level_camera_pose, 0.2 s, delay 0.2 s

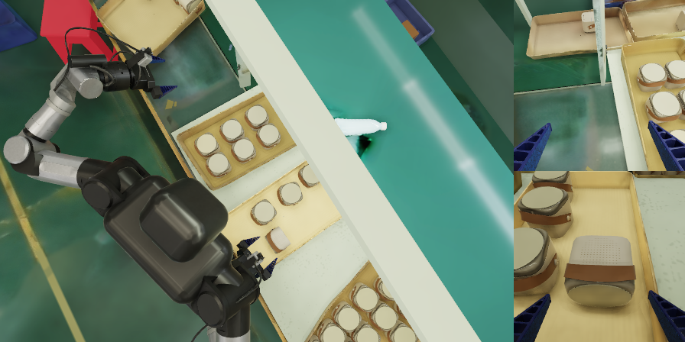R 39 1307 -66, 67 50 54, 63 0 -78, 102. L -302 1066 533, 74 57 37, 43 2 -90, 103. Camera 1404, 0 98 18, 100 0 0
R510827234567550554563500422102 L424767383574557537543502410103

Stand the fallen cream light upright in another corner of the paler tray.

R514831237568550554563500422103
